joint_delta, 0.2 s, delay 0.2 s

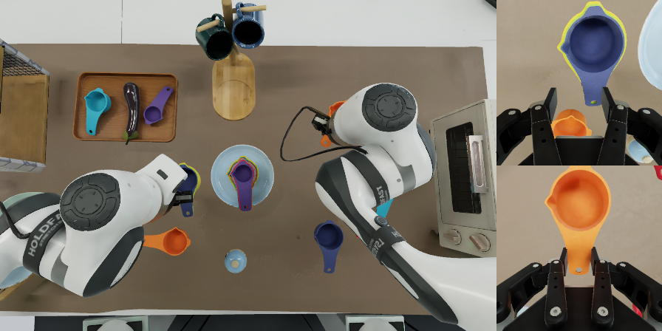R joints 16 18 1 -108 -11 131 55, 622 -232 83, 14 -9 -99, -49 -87 2, 34. L joints -20 -4 -11 -131 0 128 -31, 449 187 104, -1 1 -100, 7 -100 -1, 55. Camera 461 -5 753, 11 0 -99, 0 -100 0

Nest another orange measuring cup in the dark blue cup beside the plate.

R533450527496512456489466 L533548537570492447622499
